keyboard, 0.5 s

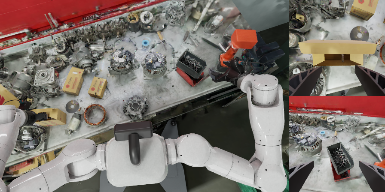R 341 802 439, -38 58 72, 89 0 46, 80. L -549 963 237, -3 97 25, 99 0 12, 70. Camera 1150, -1 94 35, 100 1 0

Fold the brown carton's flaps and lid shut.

L> a2 f37 w23 i6 j2
